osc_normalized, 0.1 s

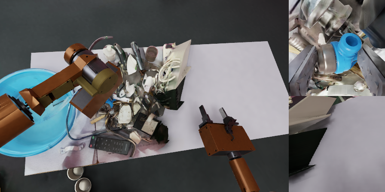R 434 -475 88, 93 -3 -36, -14 -95 -28, 84. L 515 -111 45, -8 -9 -99, 72 -70 1, 32. Camera 366 -153 611, 26 -16 -95, -14 -98 13

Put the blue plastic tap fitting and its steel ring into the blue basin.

[0.000, 0.000, 0.000, 0.000, 0.000, 0.000, -1.00, 0.001, 0.003, 0.000, 0.000, 0.000, 0.000, 0.36]
